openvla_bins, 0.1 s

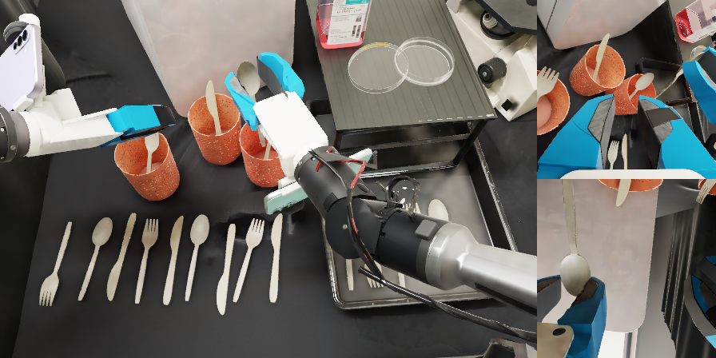R -29 -152 603, -46 -66 60, -88 42 -21, 29. L -149 -82 600, 57 -19 80, 77 -22 -60, 23. Camera 715, -3 -46 -89

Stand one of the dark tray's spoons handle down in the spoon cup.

128 128 128 128 127 129 41 128 128 128 128 128 128 41
